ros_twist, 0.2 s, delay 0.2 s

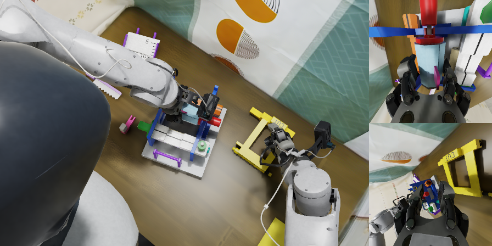R 511 -231 151, 58 58 -58, -28 -52 -81, 36. L 442 16 104, 25 -21 -94, -96 -20 -21, 62. Camera 113 -203 1105, 28 19 -94, 55 -83 0

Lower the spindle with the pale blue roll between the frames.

right_twist: {linear: {x: 0.000, y: 0.000, z: 0.000}, angular: {x: 0.00, y: 0.00, z: 0.00}}
right_gripper: {position: 0.037}
left_twist: {linear: {x: 0.002, y: 0.002, z: -0.022}, angular: {x: 0.00, y: 0.00, z: 0.00}}
left_gripper: {position: 0.021}
